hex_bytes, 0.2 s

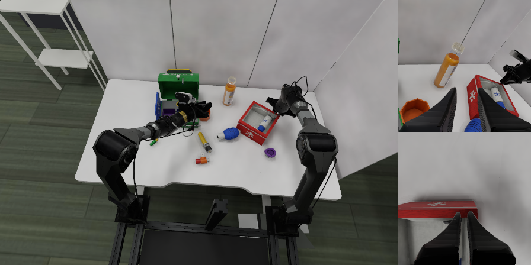R 392 848 574, 13 96 26, 81 5 -59, 8. L 45 750 543, 72 24 65, 67 -48 -56, 25. Camera 961, 2 88 48, 100 -2 0

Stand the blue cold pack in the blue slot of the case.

77E8287EE7D380A7F6C1E800800800800800800BC6
